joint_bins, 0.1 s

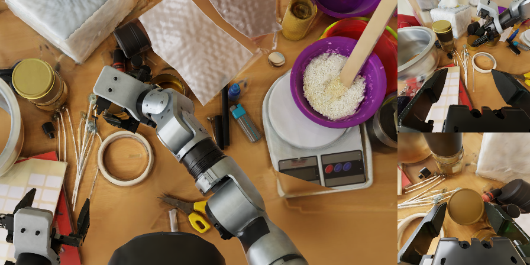R joints -78 10 18 58 -9 33 35, 370 117 39, 35 61 -71, 89 -46 4, 69. L joints -17 114 -91 -45 -48 -51 39, 183 196 110, 85 -20 -48, -24 -97 -1, 81. Camera 105 -20 954, 21 -1 -98, -4 -100 0

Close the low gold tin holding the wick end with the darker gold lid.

127 128 128 129 128 127 128 87 128 128 128 128 128 128 128 255
